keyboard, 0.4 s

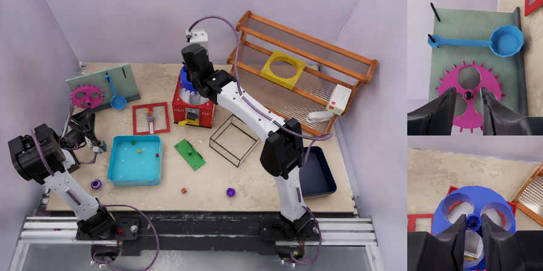R -16 701 656, -12 42 90, 99 -1 14, 19. L -402 840 550, 60 4 80, 3 100 -8, 31. Camera 963, 2 88 48, 100 -2 0

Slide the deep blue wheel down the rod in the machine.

R> d1 f10 x19 L> x1
